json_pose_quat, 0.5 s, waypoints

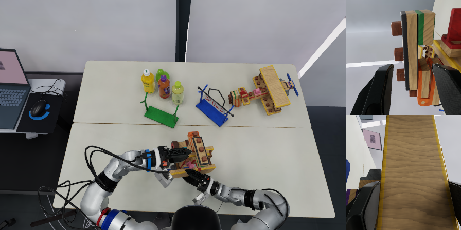R 229 15 148, 40 91 14, 9 -19 98, 63. L 247 18 355, 20 -95 -22, -7 21 -97, 37. Camera 41 49 1048, 44 2 -90, 2 -100 -2
{"right": {"position": [0.229, 0.015, 0.148], "rotation": [0.097, 0.185, 0.628, 0.749], "gripper": 0.063}, "left": {"position": [0.247, 0.018, 0.355], "rotation": [0.054, -0.090, 0.777, -0.621], "gripper": 0.037}}

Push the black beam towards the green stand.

{"right": {"gripper": 0.048}, "left": {"position": [0.247, 0.018, 0.356], "rotation": [0.055, -0.089, 0.776, -0.622], "gripper": 0.036}}
